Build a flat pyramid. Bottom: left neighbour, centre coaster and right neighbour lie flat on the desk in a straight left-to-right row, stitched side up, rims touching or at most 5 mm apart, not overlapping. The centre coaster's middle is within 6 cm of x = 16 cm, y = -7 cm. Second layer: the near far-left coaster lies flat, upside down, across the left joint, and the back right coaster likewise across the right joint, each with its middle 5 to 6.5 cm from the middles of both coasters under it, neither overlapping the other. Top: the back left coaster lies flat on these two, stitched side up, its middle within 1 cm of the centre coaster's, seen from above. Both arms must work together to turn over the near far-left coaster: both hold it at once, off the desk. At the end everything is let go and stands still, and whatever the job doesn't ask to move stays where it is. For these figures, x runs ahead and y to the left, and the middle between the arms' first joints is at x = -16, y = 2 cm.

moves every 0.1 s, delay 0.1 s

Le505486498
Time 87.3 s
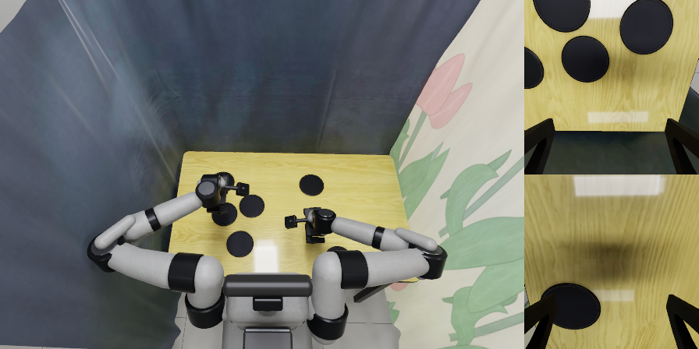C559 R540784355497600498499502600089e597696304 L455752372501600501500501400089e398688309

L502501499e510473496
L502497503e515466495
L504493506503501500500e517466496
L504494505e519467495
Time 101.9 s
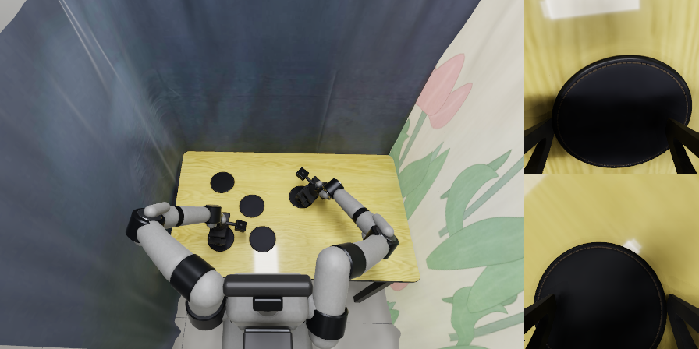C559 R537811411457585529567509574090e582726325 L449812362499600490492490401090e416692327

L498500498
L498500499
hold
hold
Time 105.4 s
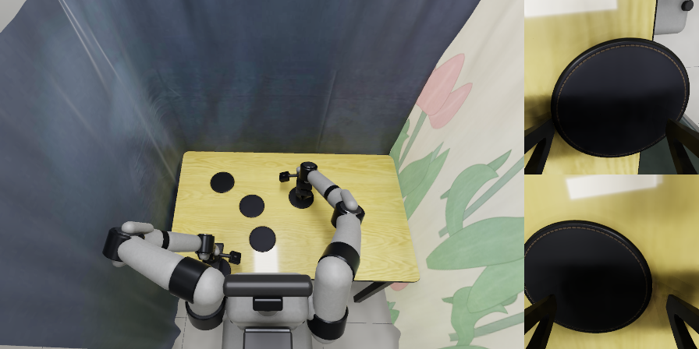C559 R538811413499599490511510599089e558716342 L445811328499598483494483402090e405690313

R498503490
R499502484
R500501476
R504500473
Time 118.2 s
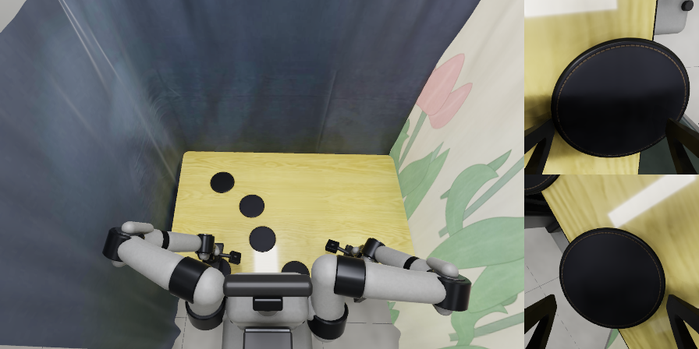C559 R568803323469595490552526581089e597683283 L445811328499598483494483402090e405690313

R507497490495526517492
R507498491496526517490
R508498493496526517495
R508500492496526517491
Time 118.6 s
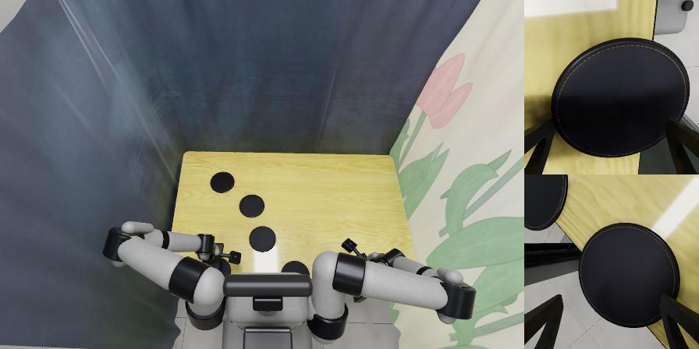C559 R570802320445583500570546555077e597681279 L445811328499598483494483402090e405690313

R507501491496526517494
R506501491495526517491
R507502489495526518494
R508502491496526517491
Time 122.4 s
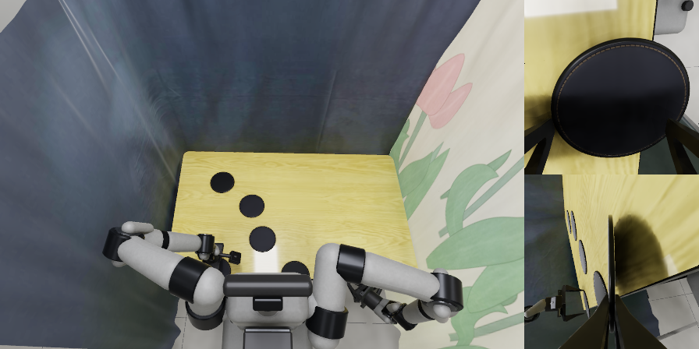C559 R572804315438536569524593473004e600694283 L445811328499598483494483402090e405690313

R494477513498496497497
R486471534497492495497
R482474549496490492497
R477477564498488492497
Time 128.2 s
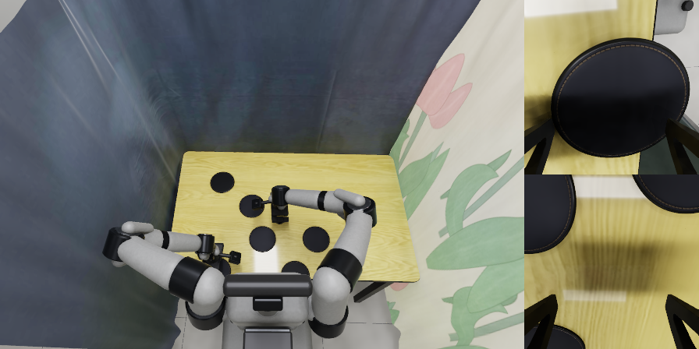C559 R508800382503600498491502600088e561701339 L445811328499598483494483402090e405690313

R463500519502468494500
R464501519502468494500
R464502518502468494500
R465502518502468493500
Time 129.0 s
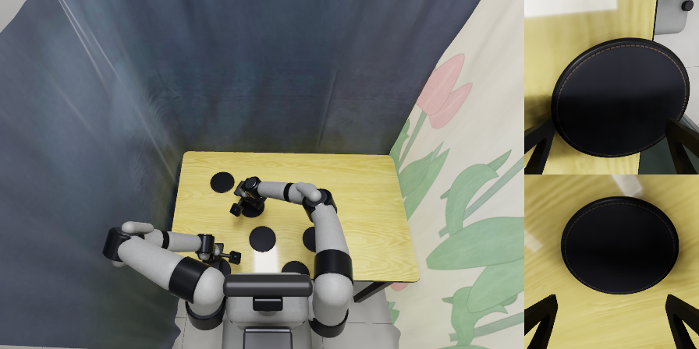C559 R482802399516598513416507554088e534703344 L445811328499598483494483402090e405690313

R485520502500489498500
R492516499499496500500
R496510499
R497505500
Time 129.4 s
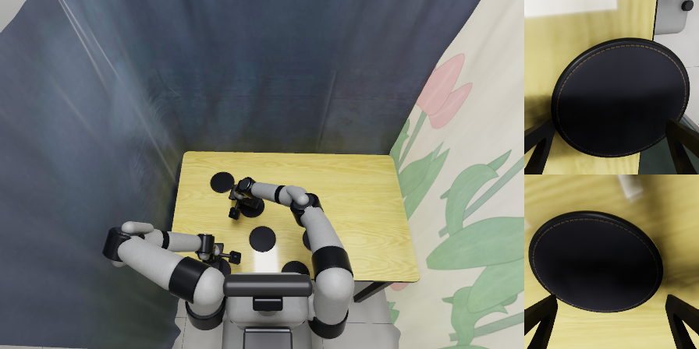C559 R477808400518597514410510542088e526708344 L445811328499598483494483402090e405690313

R498504501
R497503501
R497501500
R497500500
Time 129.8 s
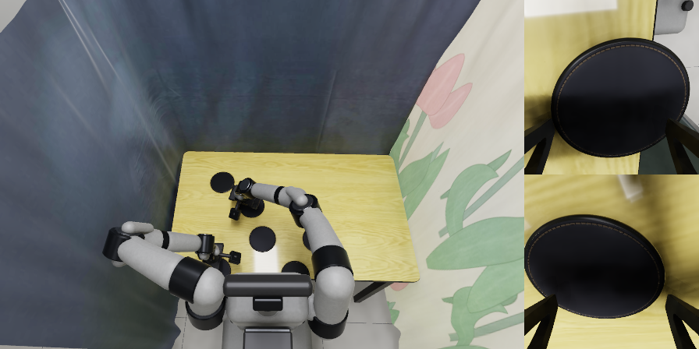C559 R477810400518597514410510542088e526709344 L445811328499598483494483402090e405690313

R498499500
R498499500
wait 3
R498503501
R495507501500501500500
R496507500
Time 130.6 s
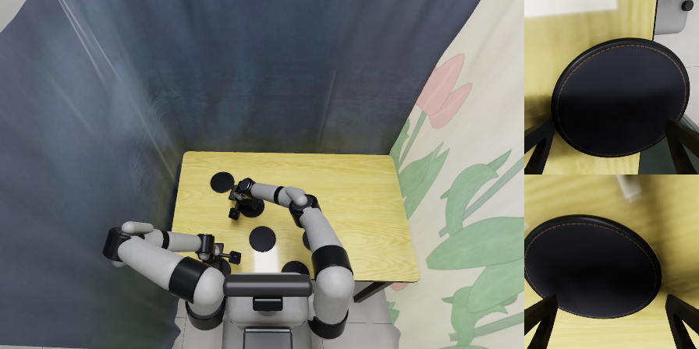C559 R477810401517597515410510542088e525710344 L445811328499598483494483402090e405690313

R498505497
R507502495
R515501493
R525501490
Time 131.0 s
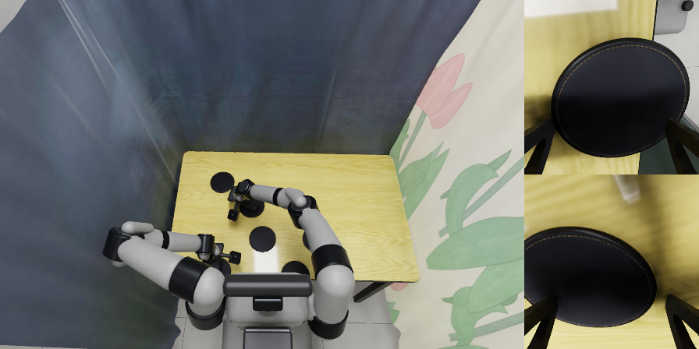C559 R476812399516598514410509542088e526711344 L445811328499598483494483402090e405690313

R532501491
R535501491
R537501491
R542501488
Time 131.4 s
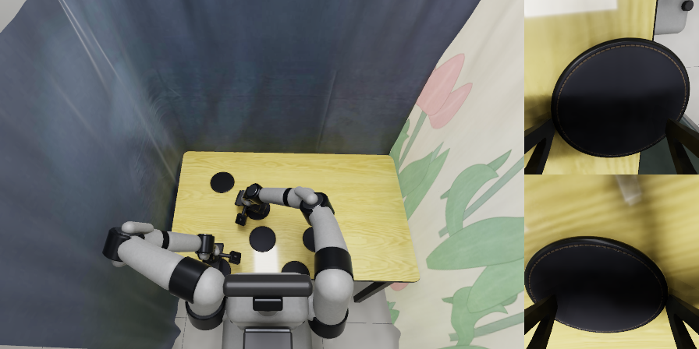C559 R485812394515598514409508541089e535707344 L445811328499598483494483402090e405690313

R546501486
R549501485
R550501484500502498500
R548500485
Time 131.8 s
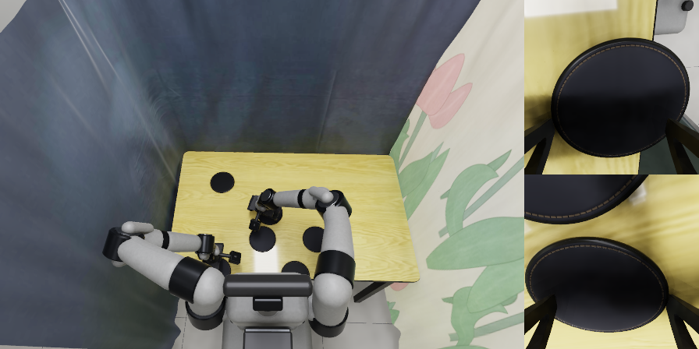C559 R499812388515598514409508541089e546701343 L445811328499598483494483402090e405690313

R546500485
R538500488
R528500492e519495493
R519500494e513498495
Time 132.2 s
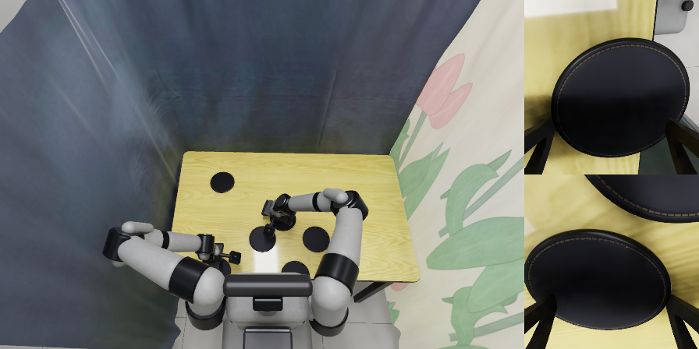C559 R513812382515598514410508542089e554696340 L445811328499598483494483402090e405690313

R515500495
R508500497
R505501498
R504500500
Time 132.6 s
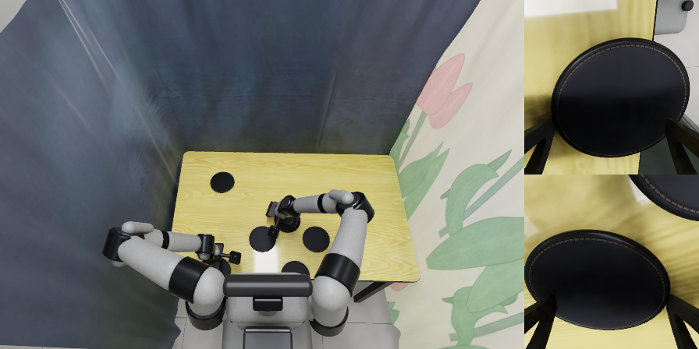C559 R517812381516598514410509543089e558696338 L445811328499598483494483402090e405690313

R504500500
R504500500
R504500500
R504500499
R503500500
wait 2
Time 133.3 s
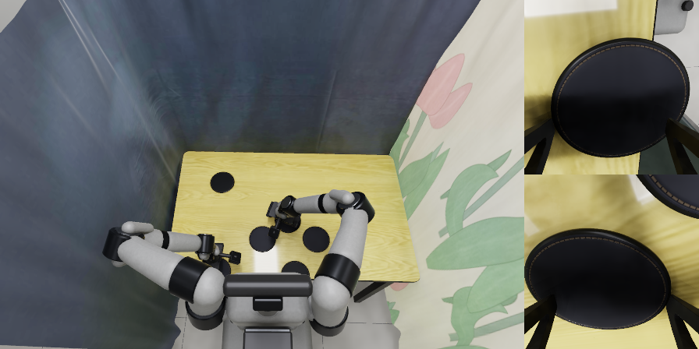C559 R517812381516598514410509543089e558695338 L445811328499598483494483402090e405689313

hold
R496500502 L500499504
R492499503 L501498508
R491493503499505500500 L501489517
R493489504499510501500 L499481524
R495489504498519504500 L498479546502497500500
R501491503497526505500 L497481562503495498500
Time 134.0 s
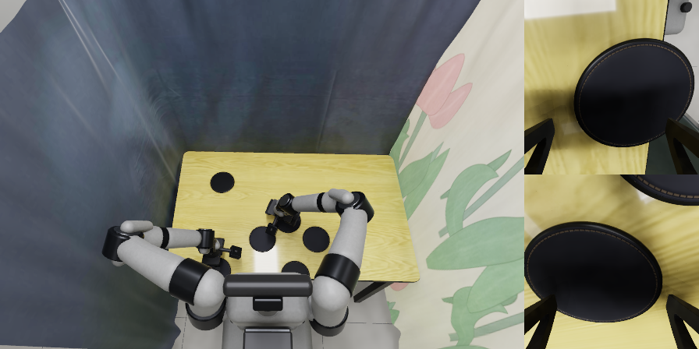C559 R516809382517598511415509552089e558695338 L445807335500598482494482402090e406688314

R505494502497530505500 L495489569504492496500
R505497498496530505500 L496495567503489495500
R503498496495530505500 L495500565503487494500
R502497498495530505500 L497503561502488493500
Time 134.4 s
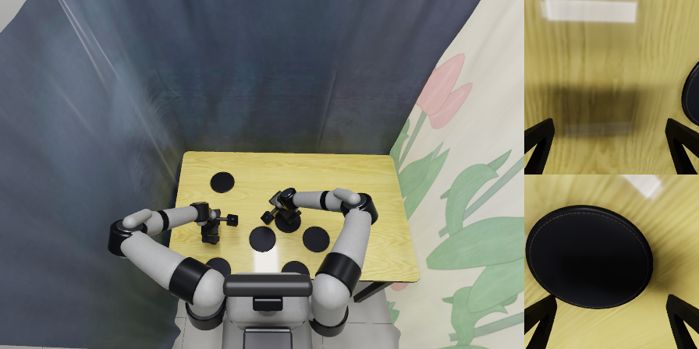C559 R518805384514599503443506582089e561696338 L443802364507599490506489401090e408689318

R502497499495529506500 L498503562504485491500
R503498498495529506500 L499502564505481489500
R504499500496529505500 L500502558506477486500
R503500501497528505500 L500504552507475485500
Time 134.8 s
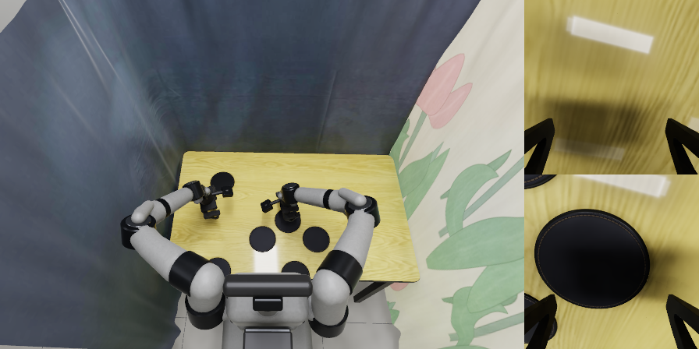C559 R520803385506600493480508598089e564699337 L442801391522597501529494405090e410697325

R500508500498520504500e507519500 L500505536506480489500
R500516499498512503500e504521500 L500505524504486493500
R500517497498505502500 L501502512502493496500
R499510499 L502500506501498499500
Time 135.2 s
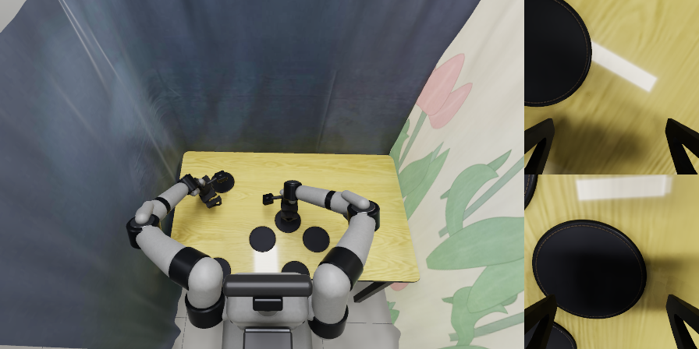C559 R521806385499599489504511599089e566705337 L442802404534593514551495414090e411704327

R497506500 L500499502
R497506500 L500498502
R496504500 L499498502
R495502501 L499498502
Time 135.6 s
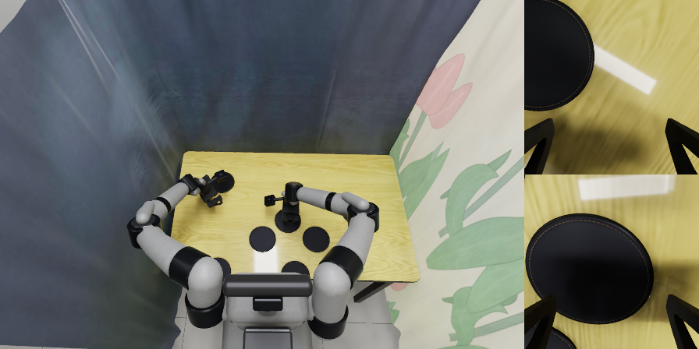C559 R522808384500599488506512599089e566707337 L442803405535593515551494414090e411704328

R495501501
R495501501
R496501501
R496501501
R497500501
R498500501
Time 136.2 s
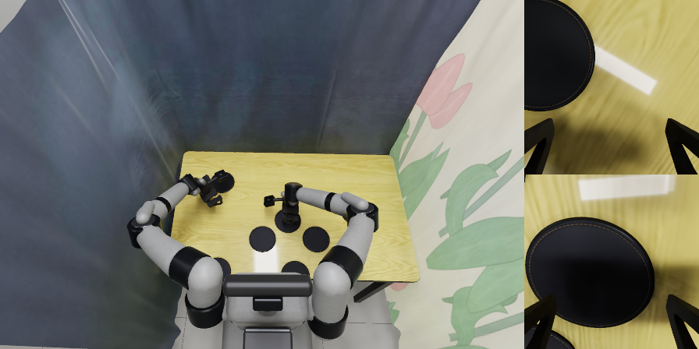C559 R521809384499599488506512599089e566707337 L442803405535593515551495414090e411704328

R498500501
hold
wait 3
R499505500500497500500 L500499511502496496500
R499509500500495500500 L500498523504493493500
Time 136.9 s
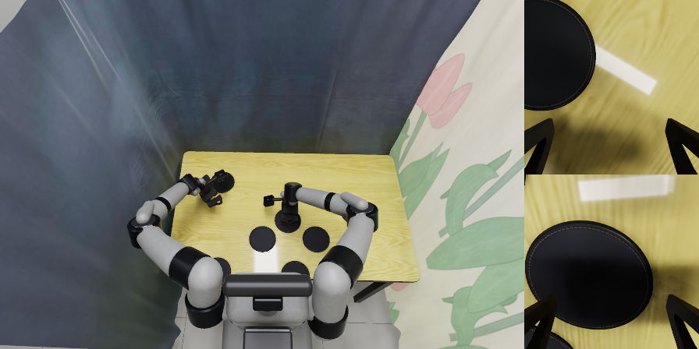C559 R521809385499599489505511599089e565707337 L442802406535592516552495415090e412705328

R499508497500497499500 L501498539507488488500
R501506494 L503504545508485485500
R501503489 L504509544507485485500
R502502484 L506511540506487486500
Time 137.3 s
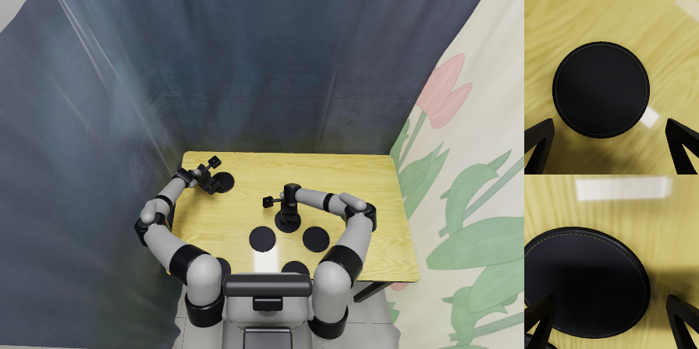C559 R520811385499600490501510600089e565708338 L441799424544583533566495425090e415711332

R501501475 L508518522504493490500
R504501472 L510523506501499495500
R505500474 L507522496
R505500478 L505513497
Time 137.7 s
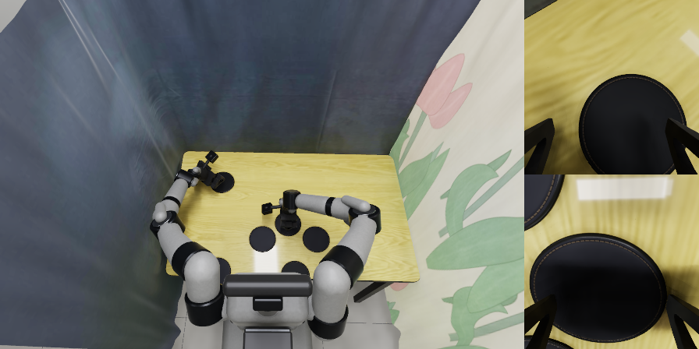C559 R519811377499600491501509600089e568708336 L441805433548577543574491433090e422719336

R505500488 L503506499
R505501493 L502505499
R504501497 L503504498
R503501497 L503504497
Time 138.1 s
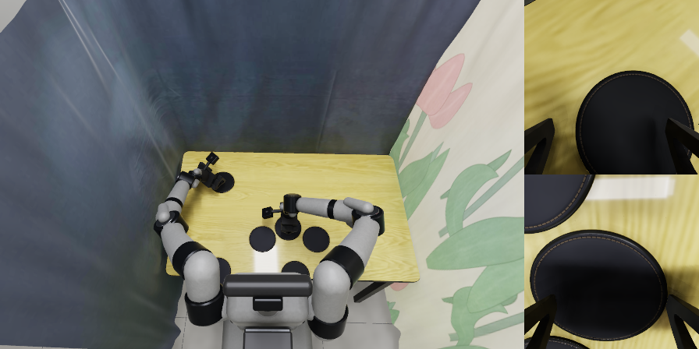C559 R519811374499600491501509600089e570708335 L441807433548576543574491433090e424721337

R503500497 L503503497
R503501497 L502502497
R502501497 L502502497
R501500498 L502503497
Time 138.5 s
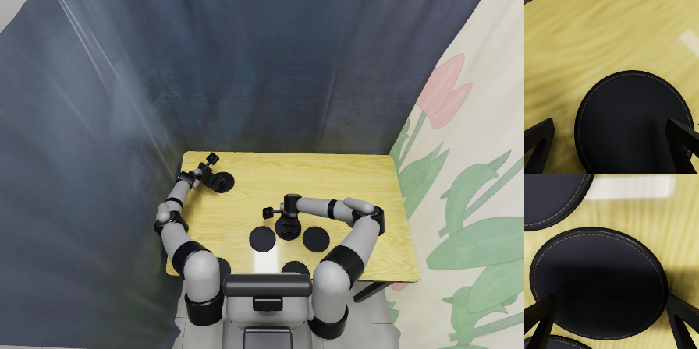C559 R520811373500600490501510600089e570708335 L442807433548576543574491433090e424721337

L502502498
hold
hold
hold
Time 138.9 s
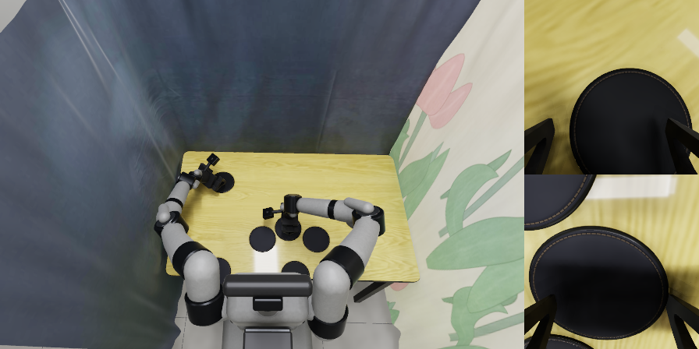C559 R520811373500599490501510599089e570708335 L442808432549576542573490432090e424722337

R500500494 L499504500
R501501487 L499509500500499500500
R501501480 L501509498
R501501477 L504506497
R501501478 L508502494
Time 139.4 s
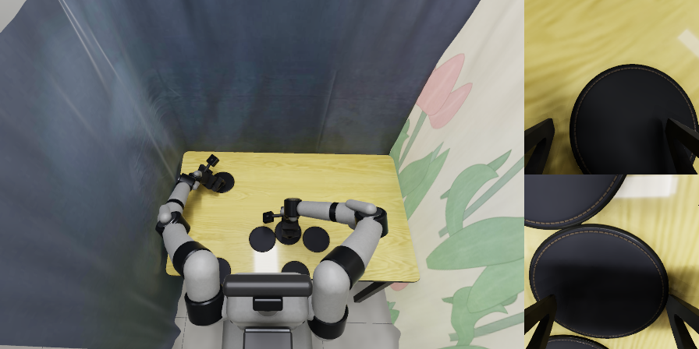C559 R520811367500600490501510600089e572707333 L442810432549576542573490433090e424723337

R501501481 L512501489
R501501491 L517501482
R500501497 L515502477
L512503479
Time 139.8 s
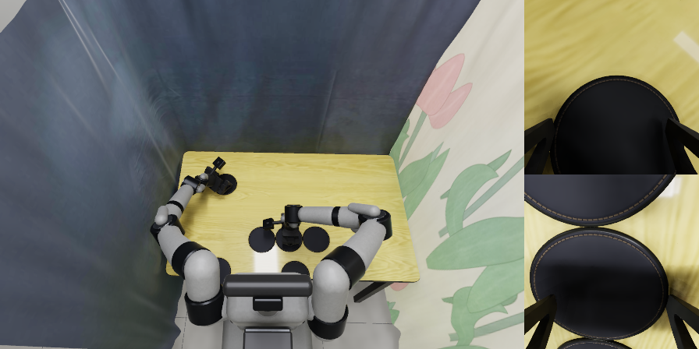C559 R520811361500599490501510599089e574707332 L450810428551575542572490431090e420722334

L510503483
L506503488
L503503491
L499503495
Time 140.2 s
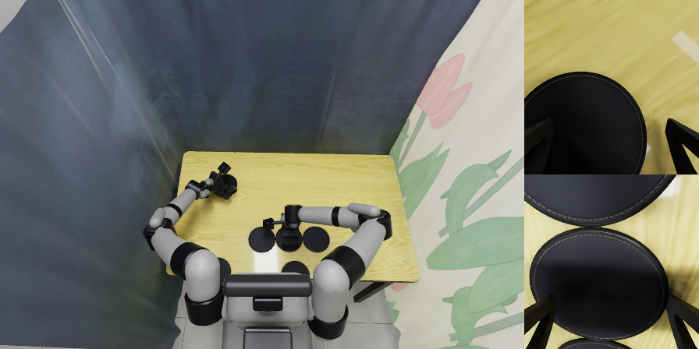C559 R520811361500599490501510599089e574708332 L455810422551575542572490431090e416721331

L498503497
L497503498
L497503498
L497503498
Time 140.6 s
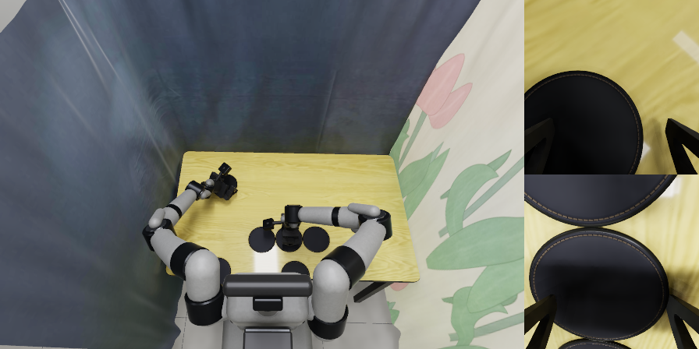C559 R520811361500599490501510599089e574708332 L456810422550575542572490432090e416721331

L497502498
L498502498
L498502498
L500502498
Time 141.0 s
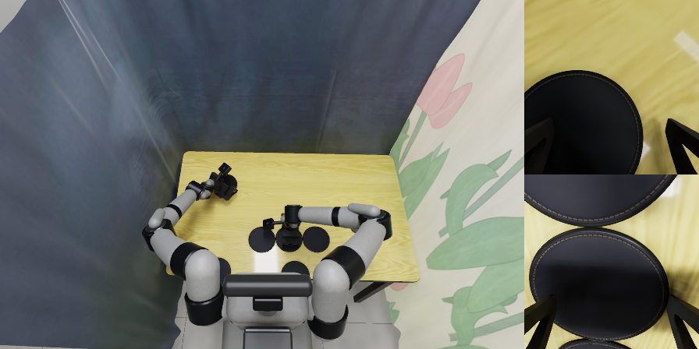C559 R520811361500599490501510599089e574708332 L456810421550575542573490432090e416721331

L500501499
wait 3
R500499505 L500497499
R500498509 L500493499
R494490504501497503500 L498490500
R487482500504494506500 L499487503
R471473486510487511493 L500489505
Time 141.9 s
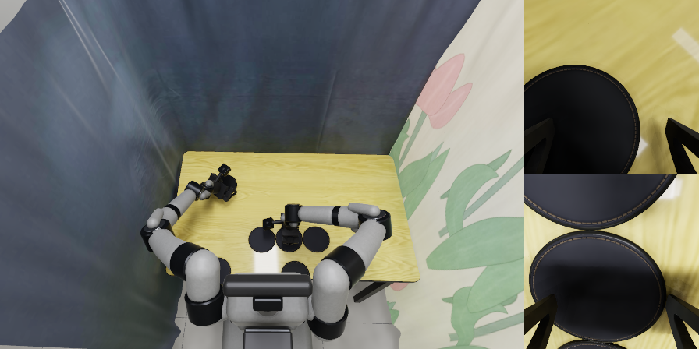C559 R519810361497599489499511599089e574707331 L455809419550577541573489432090e415720330

R461470477515483515493 L501490507
R455470466515480518490 L502491507
R457470470516480518494 L502491507
R455476469516480518490 L501491507
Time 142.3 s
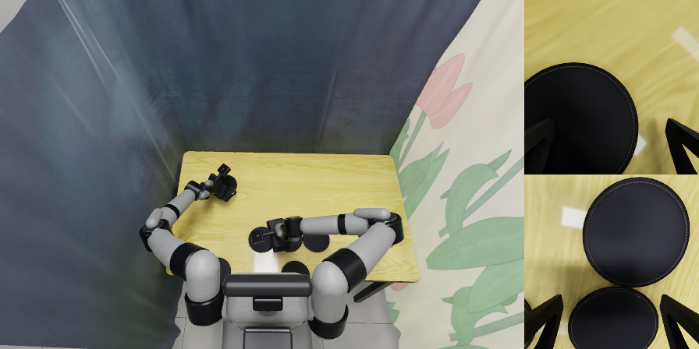C559 R502799351476597505475488596077e579703327 L455809419549577540573489432090e414719330

R452483467516480518494 L501491507
R451497462515480518491 L501493506
R448507460515480518494 L501496504
R447516455513480518491 L501498502
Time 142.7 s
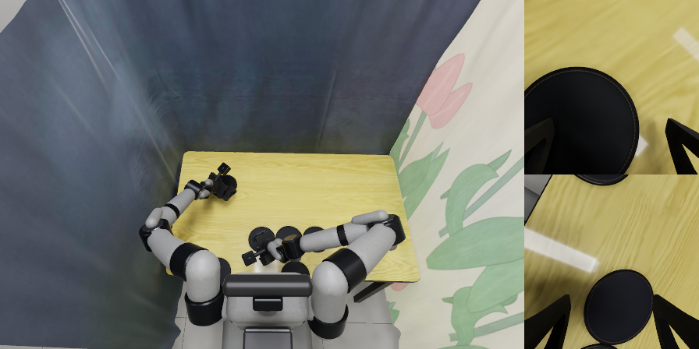C559 R483794338450585518457458580064e578706327 L455808419549577541573489432090e414719330

R449520458513481517495 L501498502
R452519460512482516492 L495491506
R453517460511483515495e476551499 L488483511501498500500
R465512471508487511500e487541493 L477486519501497500500
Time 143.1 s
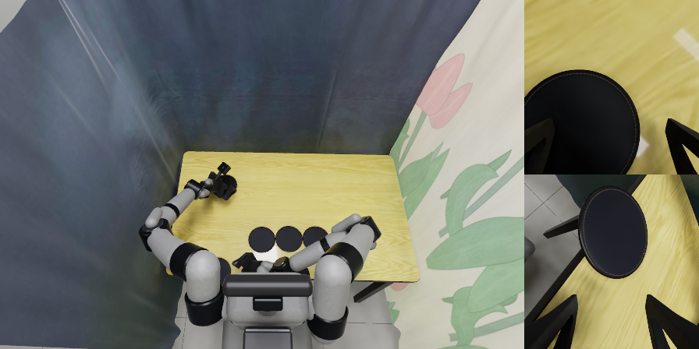C559 R464802323428567517452433557053e568722331 L454806421549576542573490433090e415718330

R478510477503492507500 L468495521499496500500
R490504491501496503500 L477512512
R496501498 L493520503
R498499499e507507492 L510519497499502498500
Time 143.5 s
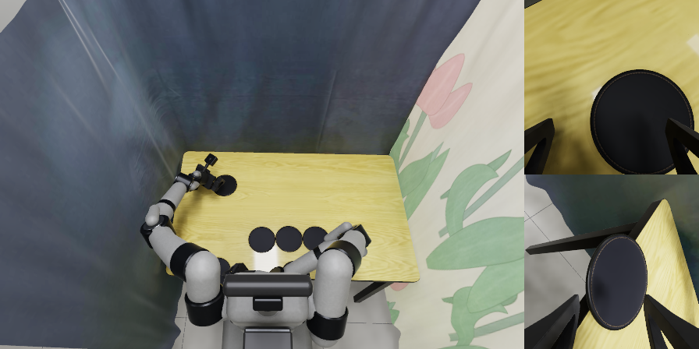C559 R457805316421560513453427549052e565733330 L441804429544577546578492438090e416717332

Re509509491 L510514495499502498500
R502503499 L503509497
R501501497 L501507498
L501507497
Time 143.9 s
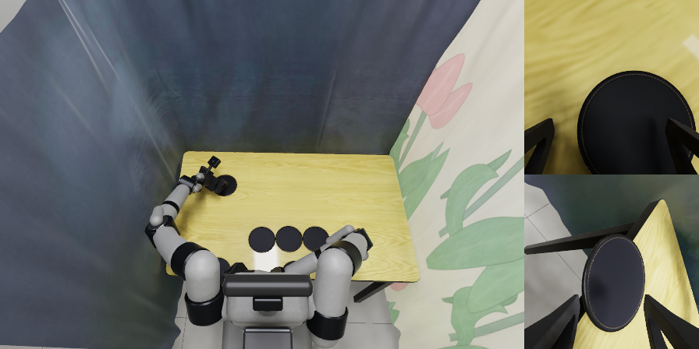C559 R456805317421559514453426548052e566735328 L443807429546576546577491437090e418720333

L504506496
L503504497
L502503497
L502503497
